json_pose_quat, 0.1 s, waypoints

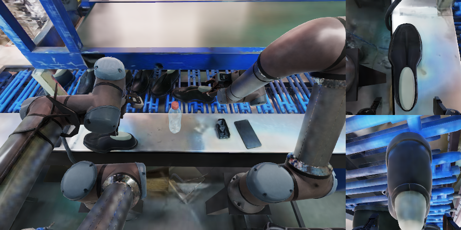R 547 -174 69, 21 76 -61, -96 27 1, 87. L 225 234 189, 1 21 -98, 100 -6 0, 74. Camera -117 -3 774, 56 1 -83, 1 -100 -1
{"right": {"position": [0.547, -0.174, 0.069], "rotation": [0.349, -0.542, 0.716, 0.268], "gripper": 0.087}, "left": {"position": [0.225, 0.234, 0.189], "rotation": [0.073, -0.725, -0.680, -0.076], "gripper": 0.074}}

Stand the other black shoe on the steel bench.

{"right": {"position": [0.547, -0.174, 0.070], "rotation": [0.353, -0.539, 0.717, 0.267], "gripper": 0.048}, "left": {"position": [0.225, 0.234, 0.191], "rotation": [0.076, -0.724, -0.680, -0.085], "gripper": 0.075}}
